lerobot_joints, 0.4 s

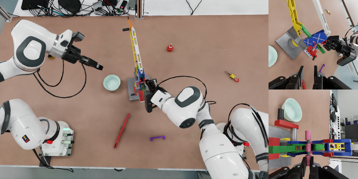R joints -18 -64 83 -154 -48 200 31, 263 -41 222, 76 44 -48, 49 10 87, 13. L joints -49 -43 16 -156 -41 129 20, 274 206 372, -8 -73 -68, -49 -57 66, 24. Camera -124 9 1060, 38 3 -93, 2 -100 -3
{"right_j1.pos": -17.9, "right_j2.pos": -63.7, "right_j3.pos": 83.3, "right_j4.pos": -154.1, "right_j5.pos": -48.2, "right_j6.pos": 200.4, "right_j7.pos": 31.5, "right_grip.pos": 14, "left_j1.pos": -48.6, "left_j2.pos": -42.8, "left_j3.pos": 15.8, "left_j4.pos": -155.9, "left_j5.pos": -40.6, "left_j6.pos": 129.5, "left_j7.pos": 19.7, "left_grip.pos": 28}

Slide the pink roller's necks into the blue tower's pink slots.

{"right_j1.pos": -19.0, "right_j2.pos": -65.1, "right_j3.pos": 82.3, "right_j4.pos": -155.1, "right_j5.pos": -47.6, "right_j6.pos": 206.0, "right_j7.pos": 29.1, "right_grip.pos": 0, "left_j1.pos": -48.6, "left_j2.pos": -42.8, "left_j3.pos": 15.8, "left_j4.pos": -155.9, "left_j5.pos": -40.6, "left_j6.pos": 129.5, "left_j7.pos": 19.7, "left_grip.pos": 28}
